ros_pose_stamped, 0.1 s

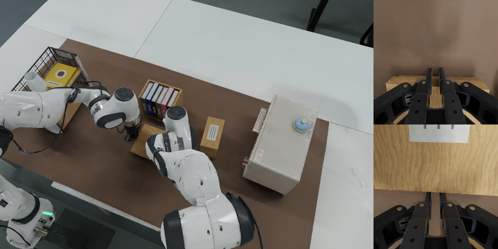R 468 -107 35, -2 2 -100, 100 2 -2, 13. L 470 114 33, -1 3 -100, 100 2 -1, 14. Camera 5 -341 1189, 46 19 -87, 38 -93 0
right_pose: {position: {x: 0.4676, y: -0.1067, z: 0.0355}, orientation: {x: -0.702, y: -0.712, z: -0.001, w: 0.015}}
right_gripper: {position: 0.0132}
left_pose: {position: {x: 0.4696, y: 0.1143, z: 0.0332}, orientation: {x: -0.701, y: -0.713, z: -0.008, w: 0.014}}
left_gripper: {position: 0.0137}

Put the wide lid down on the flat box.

right_pose: {position: {x: 0.4652, y: -0.1100, z: 0.0417}, orientation: {x: -0.705, y: -0.710, z: -0.003, w: 0.000}}
right_gripper: {position: 0.0135}
left_pose: {position: {x: 0.4597, y: 0.1167, z: 0.0375}, orientation: {x: -0.705, y: -0.710, z: 0.001, w: 0.003}}
left_gripper: {position: 0.0143}
